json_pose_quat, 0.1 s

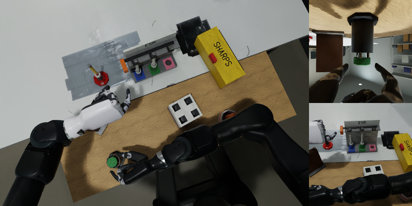R 295 265 95, 59 72 -36, -78 63 -2, 51, tips 4 90 179, 5 157 194, -8 97 125, -27 96 127, -46 99 126. L 495 181 241, 66 -46 -60, -45 -88 17, 51, tips 37 89 158, 40 161 168, 38 104 105, 57 107 99, 74 111 95. Camera 339 122 841, 15 -5 -99, -30 -95 0
{"right": {"position": [0.295, 0.265, 0.095], "rotation": [0.513, -0.358, 0.743, 0.237], "gripper": 0.051, "thumb": [0.004, 0.090, 0.179], "index": [0.005, 0.157, 0.194], "middle": [-0.008, 0.097, 0.125], "ring": [-0.027, 0.096, 0.127], "little": [-0.046, 0.099, 0.126]}, "left": {"position": [0.495, 0.181, 0.241], "rotation": [0.180, 0.877, -0.172, 0.410], "gripper": 0.051, "thumb": [0.037, 0.089, 0.158], "index": [0.040, 0.161, 0.168], "middle": [0.038, 0.104, 0.105], "ring": [0.057, 0.107, 0.099], "little": [0.074, 0.111, 0.095]}}

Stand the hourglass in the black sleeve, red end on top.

{"right": {"position": [0.295, 0.270, 0.107], "rotation": [0.520, -0.356, 0.736, 0.248], "gripper": 0.058}, "left": {"position": [0.489, 0.184, 0.246], "rotation": [0.133, 0.856, -0.222, 0.447], "gripper": 0.058, "index": [0.040, 0.160, 0.168]}}
